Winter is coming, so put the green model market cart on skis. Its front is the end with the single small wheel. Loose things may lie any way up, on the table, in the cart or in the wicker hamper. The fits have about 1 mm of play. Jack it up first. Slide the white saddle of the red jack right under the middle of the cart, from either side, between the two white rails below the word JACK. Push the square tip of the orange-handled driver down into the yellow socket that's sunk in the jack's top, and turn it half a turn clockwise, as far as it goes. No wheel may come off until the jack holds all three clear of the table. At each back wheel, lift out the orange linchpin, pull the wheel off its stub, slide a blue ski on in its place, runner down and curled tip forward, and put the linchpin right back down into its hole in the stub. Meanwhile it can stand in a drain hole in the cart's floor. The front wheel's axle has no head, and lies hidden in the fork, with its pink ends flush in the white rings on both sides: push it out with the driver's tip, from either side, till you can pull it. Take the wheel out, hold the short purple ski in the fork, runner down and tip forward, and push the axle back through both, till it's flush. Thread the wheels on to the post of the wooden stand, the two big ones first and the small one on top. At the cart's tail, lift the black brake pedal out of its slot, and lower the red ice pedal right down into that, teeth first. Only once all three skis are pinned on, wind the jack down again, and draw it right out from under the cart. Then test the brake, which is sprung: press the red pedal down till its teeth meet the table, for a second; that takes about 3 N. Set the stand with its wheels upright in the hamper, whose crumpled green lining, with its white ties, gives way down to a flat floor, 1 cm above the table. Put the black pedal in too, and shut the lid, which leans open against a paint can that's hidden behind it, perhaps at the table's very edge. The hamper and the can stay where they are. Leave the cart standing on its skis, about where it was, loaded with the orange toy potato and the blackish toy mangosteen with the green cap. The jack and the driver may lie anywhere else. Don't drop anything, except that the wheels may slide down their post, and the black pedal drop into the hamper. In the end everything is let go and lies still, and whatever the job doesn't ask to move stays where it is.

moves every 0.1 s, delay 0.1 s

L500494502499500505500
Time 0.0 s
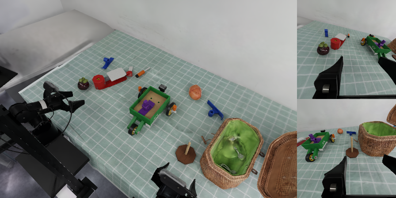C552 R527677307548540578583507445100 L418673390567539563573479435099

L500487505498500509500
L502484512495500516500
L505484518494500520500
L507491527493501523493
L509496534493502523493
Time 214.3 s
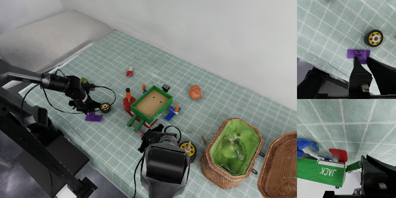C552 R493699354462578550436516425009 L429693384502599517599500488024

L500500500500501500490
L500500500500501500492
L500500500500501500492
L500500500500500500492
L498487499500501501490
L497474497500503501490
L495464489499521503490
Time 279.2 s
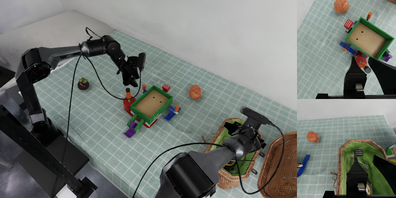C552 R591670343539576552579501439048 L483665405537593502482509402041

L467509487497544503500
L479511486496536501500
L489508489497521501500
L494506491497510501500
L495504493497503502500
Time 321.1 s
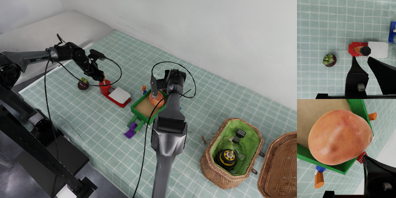C552 R521683412493586551488449585000 L437675424519594527581500442037

R498488500 L480431503503480494517
R497487501 L472430501503476494517
R497485500500500500500 L458455503501468496534
R497483500 L448479506498461498526
R497476500 L452520511495463501524
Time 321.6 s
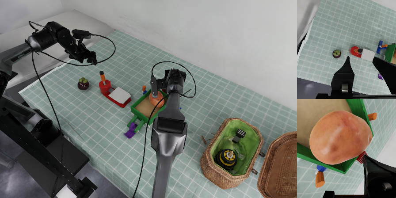C552 R521683412493586550489449586000 L428650426517591537595495470073

R497470501 L461548514492467504512
R497460500 L469566513491472504506
R498451500503502500500 L475573514491474503500
R505438490508512503500 L478572511493476502500
R513425483513521505500 L480569509494477501500
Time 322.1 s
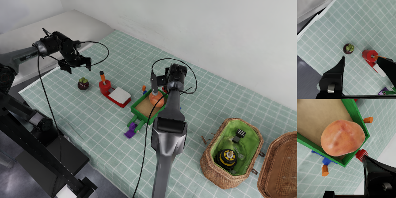C552 R521678409492589545490455589000 L414671430497595530599499513091

R519416473517526506500 L485556506496482500500
R523411467520527506500 L488545505498486499500
R525416462521526505500 L493526504499492500500
R525420458520524504500 L496513503500496500500
R526424455520524503500 L497505502
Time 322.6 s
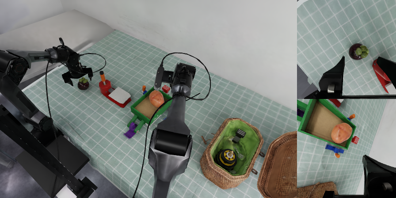C552 R529656393503584555524447581000 L409689431492597525594500533091

R527427453520525503500 L497504501
R529437451523529505500 L496504500
R529446451525533507500 L496504500
R521463464523527506500 L497503500
R513474479521519504500 L498502500
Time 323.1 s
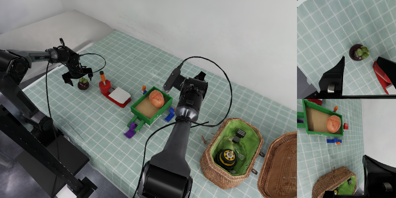C552 R541642371521575563557438555000 L409690431491597525594500534091

R506476493516510500500
R502473500513505498500
R501468503512502497500
R499467504511500497500
R498467504511500497500
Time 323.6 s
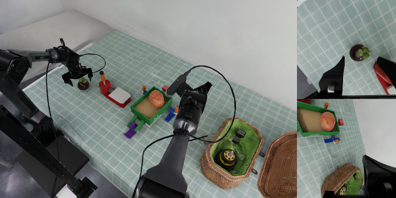C552 R544644367527571565566437542000 L408690431491597524594500534091

R499468504510500497500
R499472504509500497500
R499481504506499499500
R498490502503499500500
R498496501
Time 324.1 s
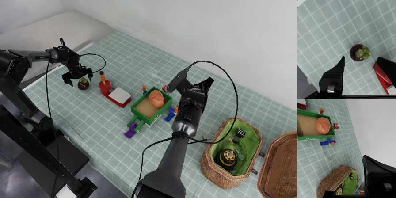C552 R544636367529565570564432536000 L408690431491597524594500534091

hold
hold
hold
hold
hold
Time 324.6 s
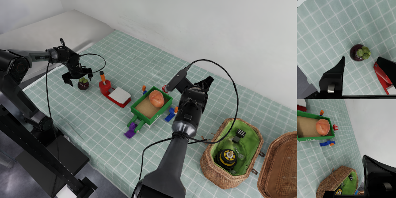C552 R544636368528564571564432536000 L408690431491597524594500534091

L500510503499499499500
L499521506498498497500
L499527509498497496500
L500528509498497496500
L502518506499498497500
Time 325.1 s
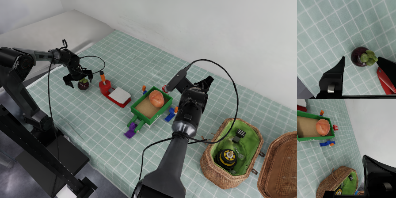C552 R543636368528564571563432536000 L407697433492597522593499537091

L503509502
L503502500
L502500499
L502500499
L502500499
hold
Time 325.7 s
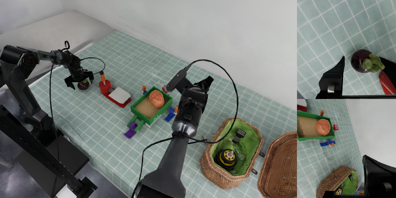C552 R543636368528565571564432537000 L407700435493597522593498538091

hold
hold
hold
L500500500500501500463
L500500500500501500463
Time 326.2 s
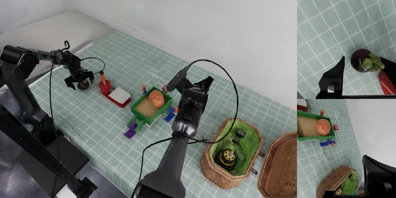C552 R543636368528565571564432537000 L408700434494597522592498538084

L500500500500500500478
L500500500500500500492
L500500500500500500493
L500500500500500500494
L500500500500500500504
L501487500
L502473499500501500500
L511453498501508500500
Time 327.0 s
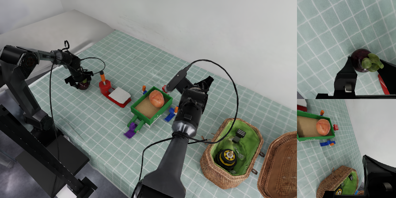C552 R543636368528565571564432537000 L408699435494597522593497538061

L519439496502514501500
L530433489504521501500
L536432483505524500500
L541435476505526499500
L543437473505527498500
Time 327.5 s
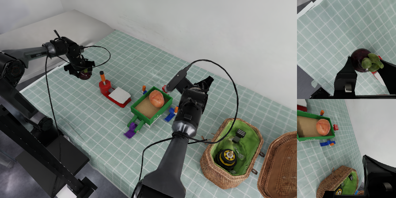C552 R543636368528565571564432537000 L418676432500596527599496516061

L546441468505528497500
L547444464505528497500
L551449461505527496500
L553454459504527495500
L557462458503526494500
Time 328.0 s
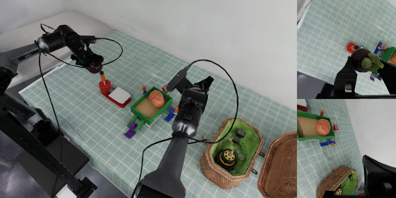C552 R543636368528565571564432537000 L439654419516594531597491476061

L560469457502527495500
L564482458501527497500
L566493458500527499500
L565507459500527502500
L565515460500527503500
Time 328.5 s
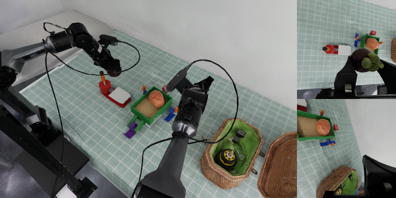C552 R543636368528565571564432537000 L465645403532592524580487441061

L562525462501528505500
L560532464502529506500
L554542467503530508500
L548548469504531509500
L535549477504525507500
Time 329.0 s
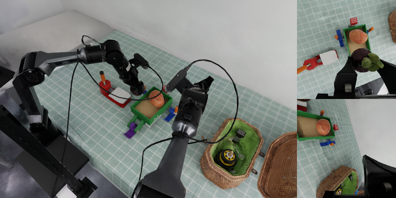C552 R543636368528565571564432537000 L489660388528595511551495414061

L524546483503520505500
L514538491502511502500
L507534496501505500500
L504528497
L504523498
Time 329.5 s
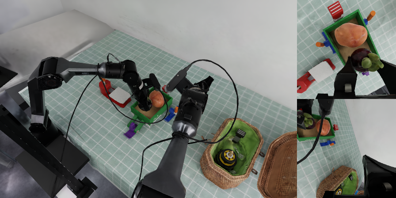C552 R543636368528565571564432537000 L496679383523597508532500405061

L504512498
L503504498
L503499498
L502498498
L502498498
